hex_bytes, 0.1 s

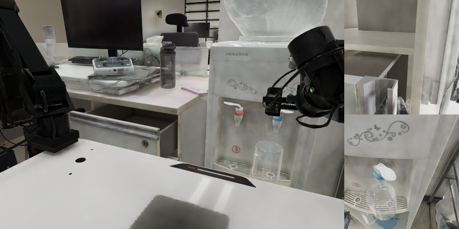R 282 158 479, 29 48 83, 95 -1 -32, 87. L -402 258 788, 33 20 92, 8 -98 19, 8. Camera 230, 0 33 94, 100 0 0

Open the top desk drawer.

80080080080080080000F8127DF75D8198737FBFFF
